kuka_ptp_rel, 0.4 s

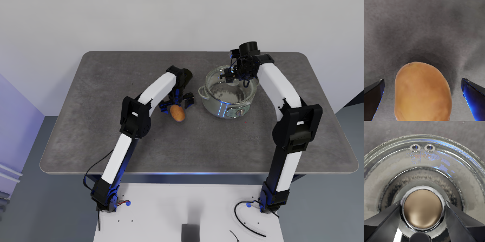R joints 12 112 106 -47 -1 -1, 502 -201 181, 55 11 -83, 21 -98 1, 45. L joints -31 146 137 -79 -2 -50, 429 53 29, 1 1 -100, 33 -94 -1, 88. Camera -133 31 834, 53 -1 -85, 0 -100 1

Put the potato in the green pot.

R: PTP_REL {A1 0.00, A2 0.02, A3 0.04, A4 -0.05, A5 -0.01, A6 0.00}
R: GRIP(0.0)
L: PTP_REL {A1 -0.04, A2 0.09, A3 0.10, A4 0.08, A5 0.00, A6 0.01}
